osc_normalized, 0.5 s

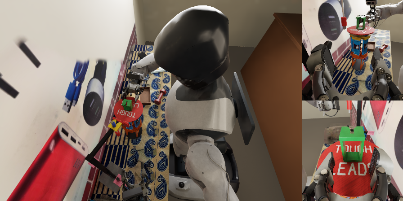R 336 -98 354, 11 99 -2, 99 -11 0, 68. L 256 254 374, 37 -92 16, -93 -37 0, 68. Camera 168 380 1055, 5 -57 -82, -100 -9 0

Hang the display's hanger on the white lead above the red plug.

[0.010, 0.105, -0.009, 0.000, 0.000, 0.000, -0.12, 0.000, 0.000, 0.000, 0.000, 0.000, 0.000, -0.13]
